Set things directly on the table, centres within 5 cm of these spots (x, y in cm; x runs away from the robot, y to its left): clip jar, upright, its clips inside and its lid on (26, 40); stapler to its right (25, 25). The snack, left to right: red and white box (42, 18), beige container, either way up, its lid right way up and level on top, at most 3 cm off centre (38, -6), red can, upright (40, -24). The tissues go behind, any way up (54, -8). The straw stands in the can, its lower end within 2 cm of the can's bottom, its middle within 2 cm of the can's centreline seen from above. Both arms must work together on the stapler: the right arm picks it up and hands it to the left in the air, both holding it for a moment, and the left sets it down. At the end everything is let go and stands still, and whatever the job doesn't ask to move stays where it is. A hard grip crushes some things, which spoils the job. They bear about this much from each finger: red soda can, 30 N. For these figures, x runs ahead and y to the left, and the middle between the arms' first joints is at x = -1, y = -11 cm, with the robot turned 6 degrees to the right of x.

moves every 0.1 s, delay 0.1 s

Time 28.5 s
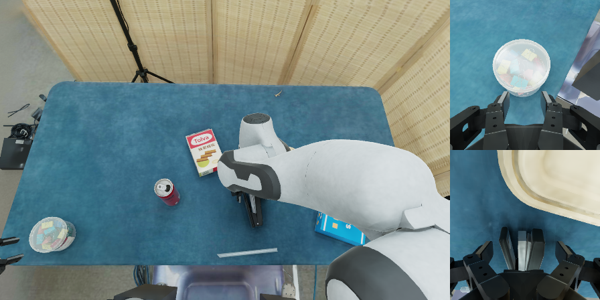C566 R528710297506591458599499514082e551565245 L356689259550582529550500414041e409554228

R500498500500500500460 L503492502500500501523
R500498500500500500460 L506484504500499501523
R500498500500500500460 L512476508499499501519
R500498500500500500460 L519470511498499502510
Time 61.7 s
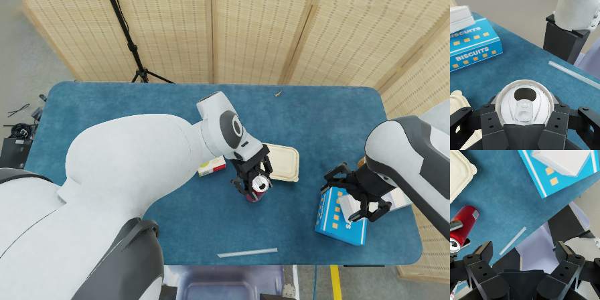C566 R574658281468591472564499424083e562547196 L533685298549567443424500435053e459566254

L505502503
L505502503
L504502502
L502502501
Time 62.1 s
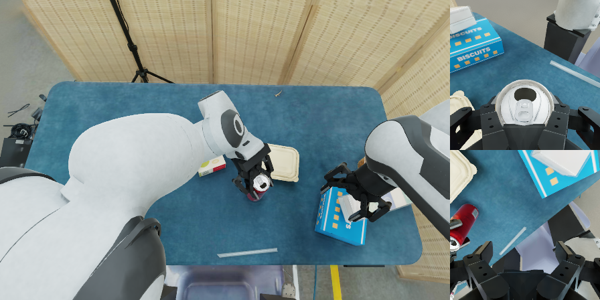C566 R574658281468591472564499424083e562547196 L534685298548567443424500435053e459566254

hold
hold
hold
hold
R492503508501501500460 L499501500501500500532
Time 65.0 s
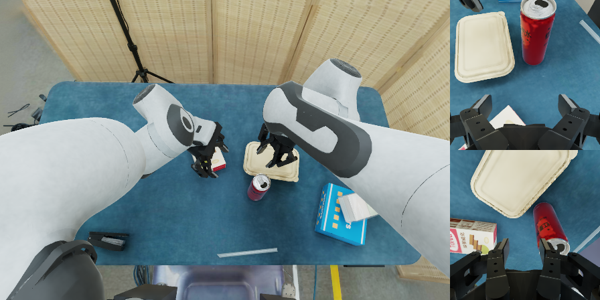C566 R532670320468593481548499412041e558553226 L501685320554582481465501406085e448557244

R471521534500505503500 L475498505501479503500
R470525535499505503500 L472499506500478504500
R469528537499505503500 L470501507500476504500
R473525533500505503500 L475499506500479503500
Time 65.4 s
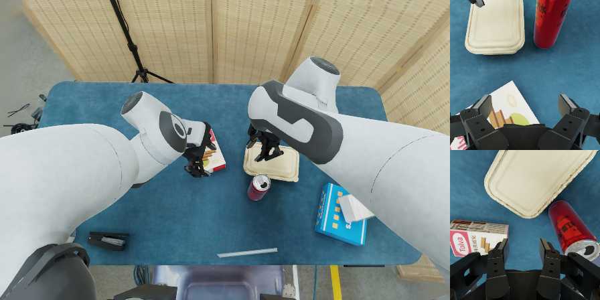C566 R525675326468593482545499411041e556557233 L492688324551586491482501402085e447556243

R470529534500505503500 L472500506499478503500
R469532535500506503500 L470502508499476504500
R473528531500505503500 L475500507499478503500
R472529532500505503500 L473501507499478503500
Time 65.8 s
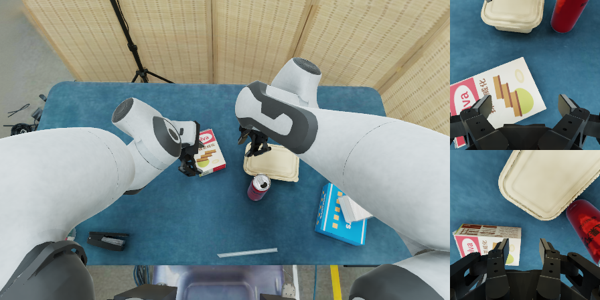C566 R519681333469594484543499410041e554562241 L484691327546589500499501400085e446556243

R473529531500505503500 L474502507499479503500
R473528531500505503500 L475503508499479503500
R479522526499504504500 L482501505499483502500
R481520524499504504500 L485502504498485501500
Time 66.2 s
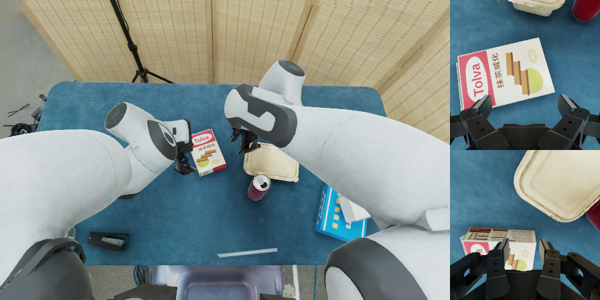C566 R513688338469594485540499408041e552567247 L476693330541591507515501401085e446556244

R483518522500504504500 L486502504498486501500
R484517521500504503500 L486502504498486501500
R484516519500503503500 L487501504499487501500
R484515518500503503500 L489501503499489500500
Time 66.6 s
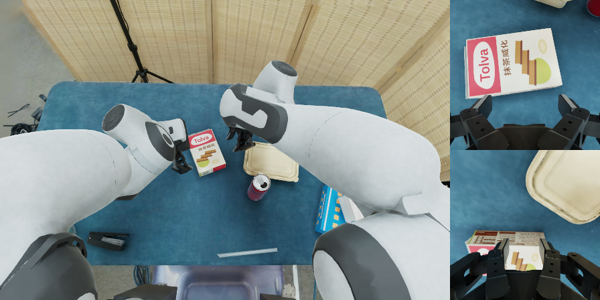C566 R511691342468594485539499408041e551570251 L473695332538592510524501403085e446557244

R485514517500503503500 L490500502499490500500
R487514517500503503500 L491500502499490500500
R487514516500503503500 L491500502499489500500
R488513515500503503500 L492499502499490500500
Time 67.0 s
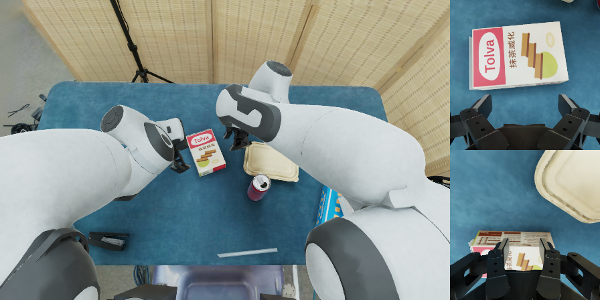C566 R508693344468594485538499407041e550572253 L470696333536593512528501404085e446557245

R490512513500503503500 L494499501499492500500
R491510512500502503500 L496498500499493499500
R493508511500502503500 L497497500499494499500
R493507510500502503500 L498496500499494499500
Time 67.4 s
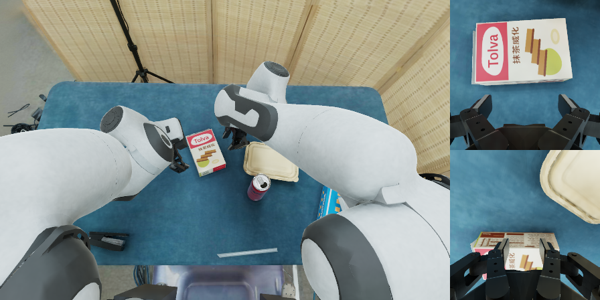C566 R507695345468594486537499407041e549574254 L469697333535593512531501405085e446557246

R493507510500502503500 L498496500499494499500
R493507509500502503500 L498496500500495499500
R494507508500502503500 L499496500500496499500
R496505506500502503500 L500496499500497499500
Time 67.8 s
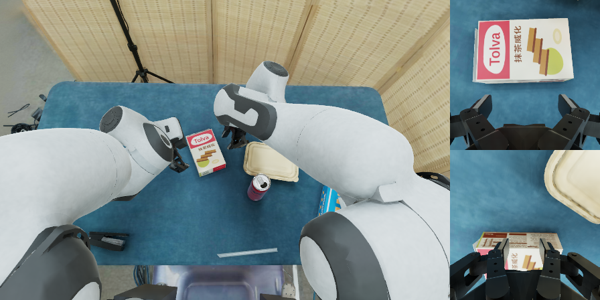C566 R506696346467593486537499407041e549575255 L468697333534593513534500406085e446557246

R498503504 L501496499
R500500502 L501496498
R501498501 L501497498
R501497499 L501497498
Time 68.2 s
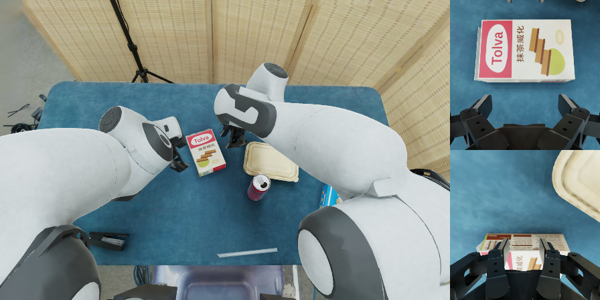C566 R506697347465593487535500406041e549577256 L468696334535593513536500407085e446557245

R500497498 L501498498
R500498497 L501499498
R500498497
R501499497
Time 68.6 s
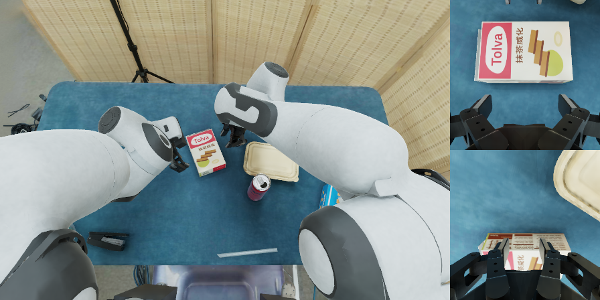C566 R505697348465593487535500406041e550577256 L468696333535593514536500407085e446557245

R501499498
R501499498
R501499498
R501499498
R501499498
R501499498
R501499497
R501499497
R501500497
R501500498
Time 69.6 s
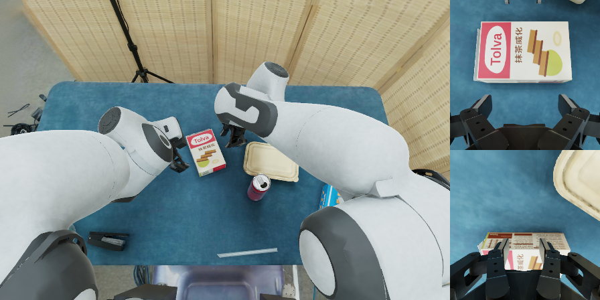C566 R505697348465593487535500406041e550576256 L468696333535593514536500407085e446557245

hold
hold
hold
hold
R501511501 L500512501500500500460
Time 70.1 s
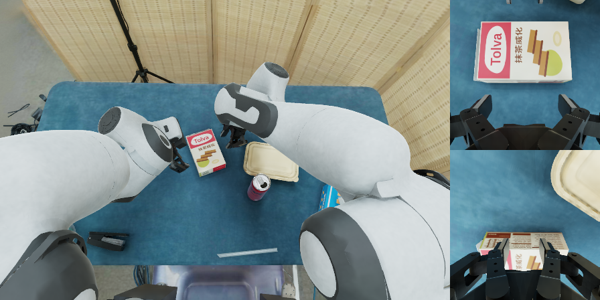C566 R505697347465593487536500407041e550576256 L468696333535593514536500407085e446557245

R501522501 L500522501500501500460
R501532501 L500533502500501500461
R500540503 L501540502500501501471
R499539505 L501538504499501500481
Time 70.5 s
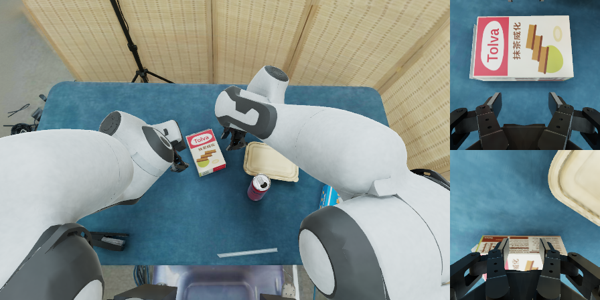C566 R506700346465593486536499407041e550577257 L468700332535593514536501407056e447558247

R498534506 L502532507499500500490
R493523506 L505521511
R488513506 L508512513
R483506506 L513505514
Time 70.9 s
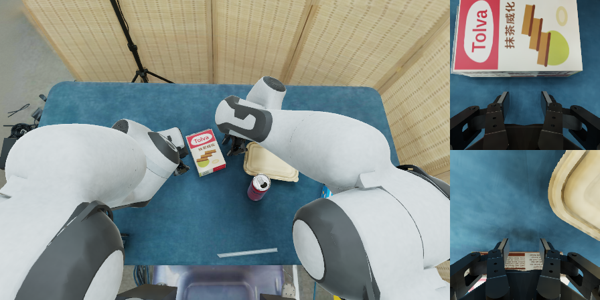C566 R507709345466593485536499407041e549580259 L468708331534593513535500406042e449562253

R480503504 L515502513
R478503503 L517502513
R478502502 L519502513
R480503502 L518503512
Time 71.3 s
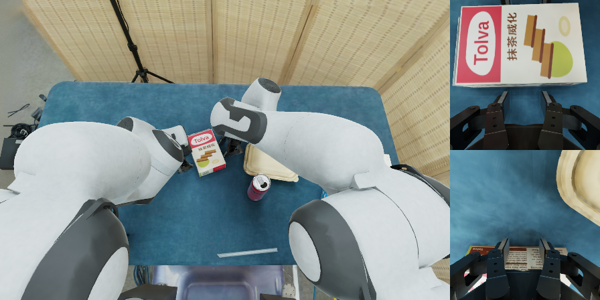C566 R503709344465593486537500407041e548581259 L472708334535593513534501406041e450563254

R482503501 L517504511
R484502500499503500500 L516502509
R484500500499503500500 L516501509
R484490500 L516491508
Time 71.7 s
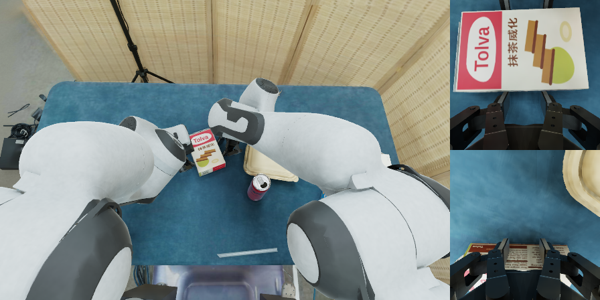C566 R502709344465593486537500407041e547581259 L472708334534593514535501406041e450563254

R484480500 L515481508
R484468499 L515468508
R484459498 L515457506
R485466495 L516462503
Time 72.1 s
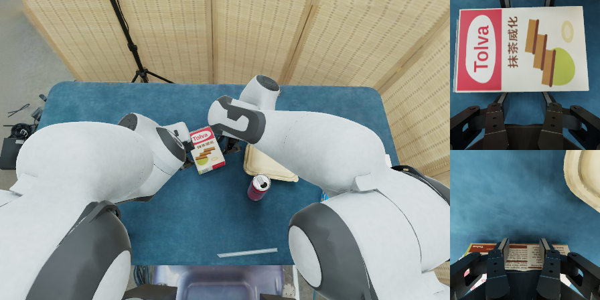C566 R502704346465593488536502407041e548579258 L472705336533593515535502407041e450562253

R485478491497501500500 L517471499498500497500
R486490489496501499500 L517482496498500497500
R486499488496501499500 L517489494497501497500
R486502488495501499500 L517492495497501497500
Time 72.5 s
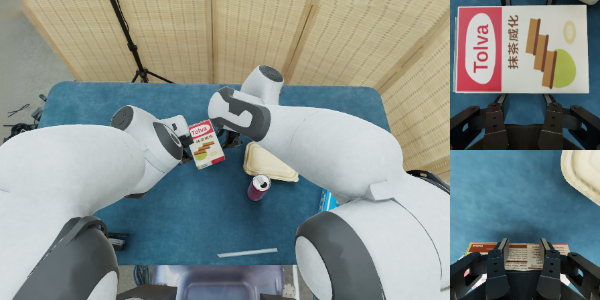C566 R501697347464593490536504407041e548576255 L472699338533593516536504407041e449559249

R486502489496501499500 L517492496497501497500
R485501491496501499500 L517491498497501497500
R485500492496501499500 L517491499497500497500
R485500492496501499500 L516490499497500497500
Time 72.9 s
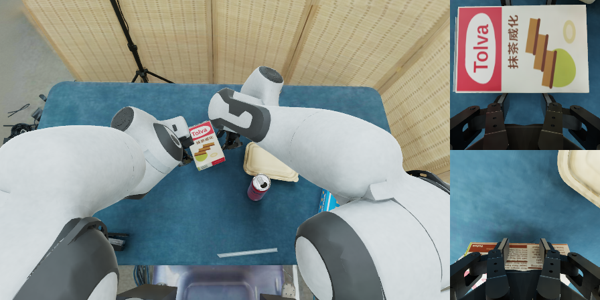C566 R502697346465593489536503407041e548575255 L472699337533593516536503407041e449559248

R485500492496501499500 L516490499497500497500
R472500484496503499500 L503491492498502497500
R459501477496504499500 L490491486498504497500
R457500476497504499500 L488491485498504497500
R450500472498505500500 L480490482498506497500
R447499470498506500500 L477488481498506496500
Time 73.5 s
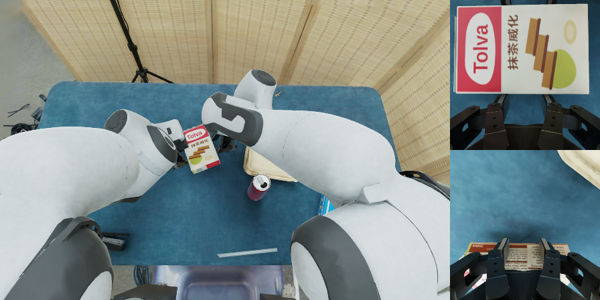C566 R496698343465593488534501406041e546575254 L467700334532594514535503406041e447559248

R445499468498507501500 L474488479499507496500
R455499474498506501500 L484487484499506496500
R454499473498507501500 L484487483499507496500
R453499473498507501500 L482488482499507496500
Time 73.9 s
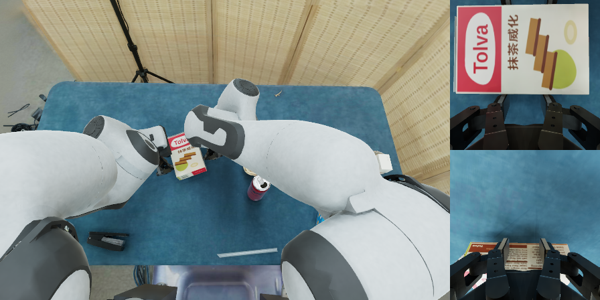C566 R485698337465593489531501405041e542573252 L455700329533594513531502405041e443557246

R448499470498508501500 L477488480499508496500
R454499475499507501500 L484488484499507496500
R452499473499507501500 L482489482499507496500
R451499473499507501500 L481489481499507496500
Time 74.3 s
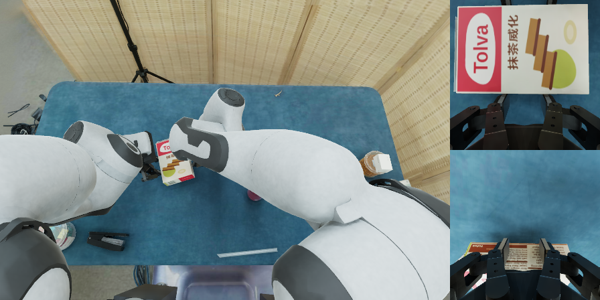C566 R475699331465593491526501404041e539572250 L445701324533594512527502404041e440556244

R447499470498507501500 L477489479498508496500
R454499475498506501500 L485489483498507496500
R452498475499507501500 L483489482498507496500
R451498474499507501500 L482490482499507496500
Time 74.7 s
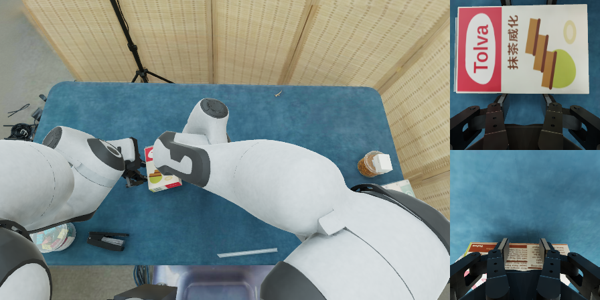C566 R465699324465593492523500403041e535572247 L435701319534594510523502403041e436555242

R447499472499508501500 L478490479499508496500
R454498476499507501500 L485490482499506496500
R452501475499507502500 L483493481499506496500
R451504475499507502500 L482496481498507496500
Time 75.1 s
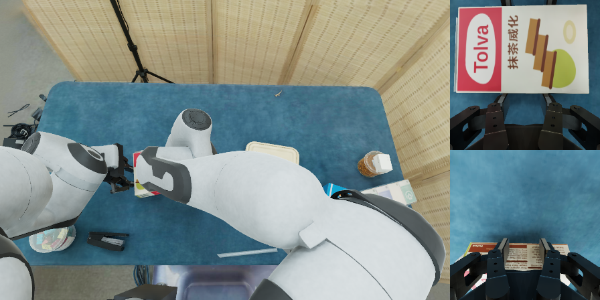C566 R456700318465593494518500402041e530572245 L425701314534594509518502402041e433554241

R450506475499507502500 L481499480498507496500
R453507478499506502500 L485499483498507496500
R460514484499505502500 L492506487498505496500
R468519489499504502500 L500511491498505497500
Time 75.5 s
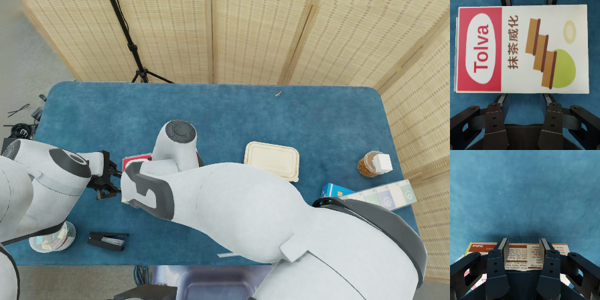C566 R447700312464593496514501401041e527572243 L416702310534594508514503401041e430554240

R473522493498504502500 L505515494497504497500
R475522495498504502500 L508516497498503496500
R475519498499504502500 L508515499498502496500
R474514500500504502500 L507514502499502497500
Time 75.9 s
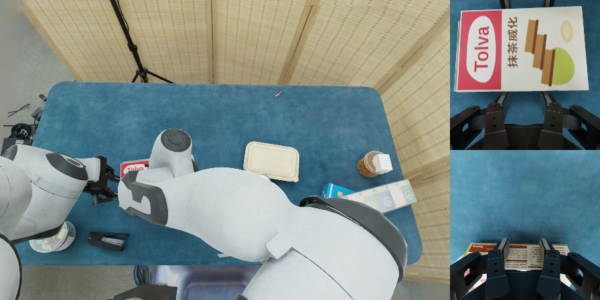C566 R445706309465594495513500401041e524574244 L414705307535594506512502401041e429555242

R473511501500504503500 L506513503499502497500
R473510502500504503500 L506512504499502497500
R473510503500503503500 L506512504499501497500
R473510502499503503500 L506512503499501497500
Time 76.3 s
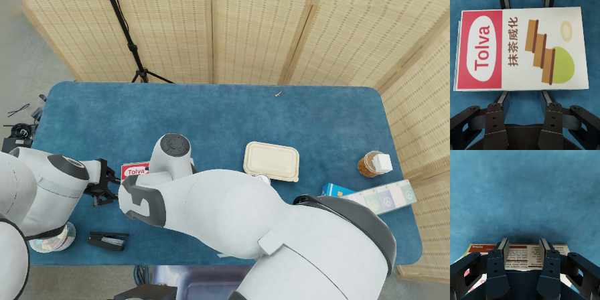C566 R444709308465594495513500401041e523576245 L413708306535593505511502401041e429556245

R473510502499503503500 L507510503499501497500
R473510502499503503500 L507509503498501498500
R474510502499503503500 L507508502498501498500
R474510502499503503500 L507507502
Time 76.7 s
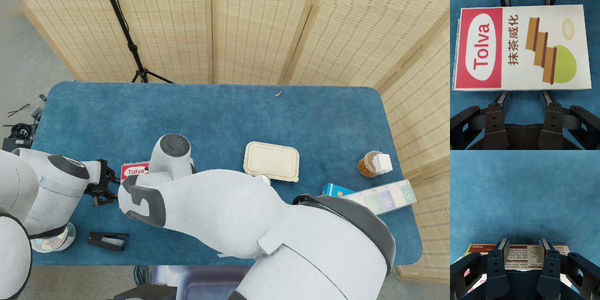C566 R444709308465594495512500401041e523576245 L413709306536593506511502401041e429557246

R474509502499503503500 L507507502
R474510502499503503500 L507507502
R474510502499503503500 L507506502
R474510502499503503500 L507505502
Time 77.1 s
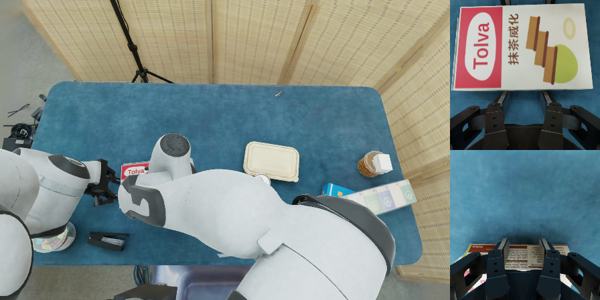C566 R444709308465594495512500401041e523576245 L413709306536593505511502401041e429557247

R474510502499503503500 L507505502
R474509502499503503500 L507505501
R483510503500503503500 L498505500
R493510504500503503500 L488505499
R500509505499503503500 L482504499
R507508505499502502500 L477503498
R506503505 L479499498
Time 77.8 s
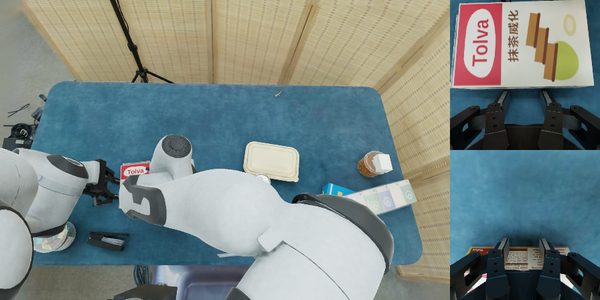C566 R445710309464593496511500401041e523577246 L411710307536593505511502401041e428558247

R503498504 L483496497
R498479502 L489483497
R495461499 L493470498
R507444499 L502453500
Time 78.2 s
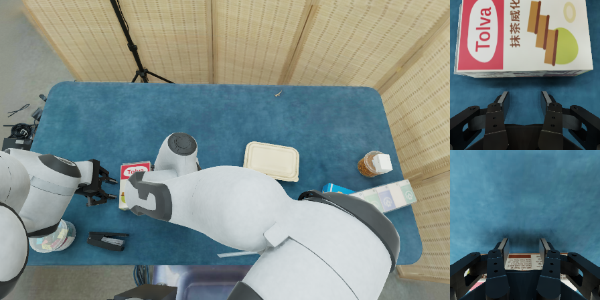C566 R447709311464593496510500400041e525575246 L407709306536593505510502401041e427557246

R521432498499502501500 L509440501499500499500
R541434500498503500500 L525437504499501499500
R557439500498505499500 L539440503
R561454499498505499500 L545455501498502499500
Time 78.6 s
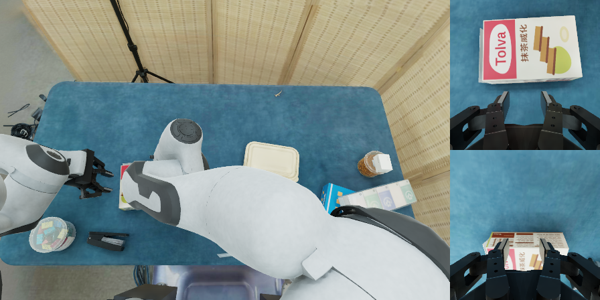C566 R452692313462593498509502400041e531566239 L410696310537593505508502400041e428553237

R558467498498505499500 L545469499
R552476496498503499500 L542481498497502500500
R536486495 L529489495497501501500
R534486496498501500500 L527493496497501502500
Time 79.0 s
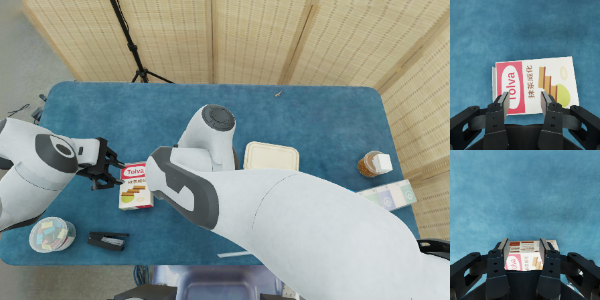C566 R469681314463593500504501400041e540558231 L423686313538592505505503400041e430550229

R535485498498501500500 L527495498497501502500
R540483500498502500500 L531496501498501502500
R533484501 L525496501498500502500
R535483501 L526496503499500502500
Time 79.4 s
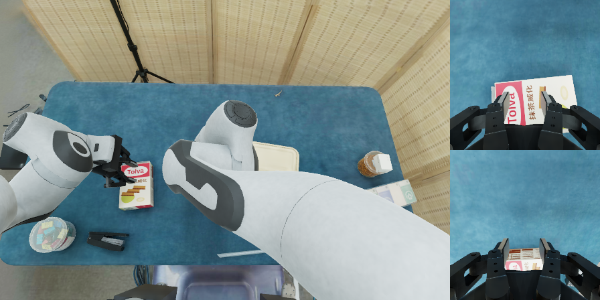C566 R480677314464593500502500400041e545555226 L433686314539592502502501400041e432550228

R535482501499501500500 L528496505499500502500
R539481501499502500500 L532496508
R532484500 L526496507
R534483500 L528496509500499502500
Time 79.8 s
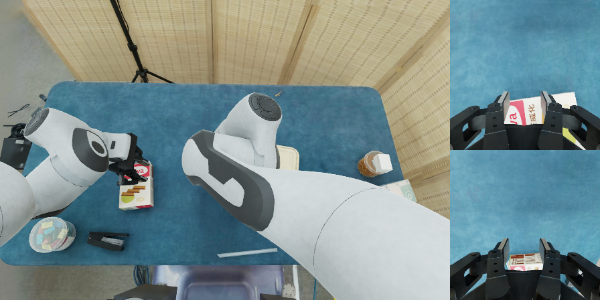C566 R491673316464593501499500400041e549552222 L442686315538593500499501400041e434550228

R536482500499501500500 L529497511
R540481501499502500500 L532497513500499501500
R533484501 L526498512
R535484501 L527500512499499501500
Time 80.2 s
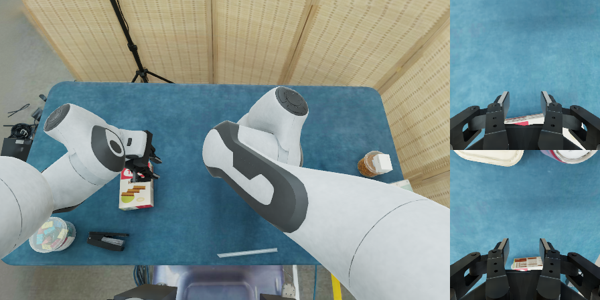C566 R502668317464593502497501400041e552550217 L451685317537593500496501400041e436550229

R537484502499501499500 L528501513499499502500
R542484502 L532502515499500502500
R535487502 L527502514
R539489502499501498500 L528503514
